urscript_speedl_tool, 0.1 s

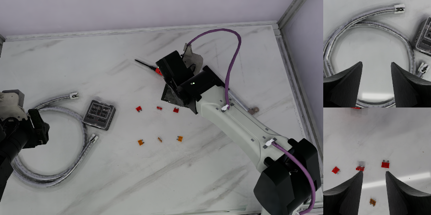R 53 678 288, -2 87 50, 96 15 -24, 39. L -353 634 173, -6 66 75, 100 -1 9, 49. Camera 763, 1 94 35, 100 -1 0

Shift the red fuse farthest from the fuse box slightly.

speedl(in_tool([-0.025, 0.004, 0.041, -0.08, -0.04, -0.04]), a=5) # right
rq_move(136) # right
speedl(in_tool([0.000, 0.000, 0.000, 0.00, 0.00, 0.00]), a=5) # left
rq_move(105) # left
